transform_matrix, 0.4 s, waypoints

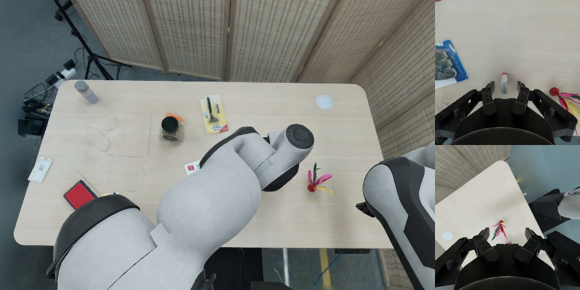R 364 -400 262, 0 0 -100, -88 48 0, 85. L 460 -196 58, 0 0 -100, 10 -100 0, 55. Camera 224 -4 882, 38 0 -92, 4 -100 1
right matrix: -0.480 -0.877 -0.002 0.364 -0.877 0.480 0.003 -0.400 -0.002 0.003 -1.000 0.262; gripper: 0.085
left matrix: 0.995 0.099 -0.003 0.460 0.099 -0.995 -0.004 -0.196 -0.004 0.004 -1.000 0.058; gripper: 0.055

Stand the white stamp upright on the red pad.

left matrix: 0.995 0.099 0.003 0.462 0.099 -0.995 0.001 -0.195 0.003 -0.001 -1.000 0.052; gripper: 0.011
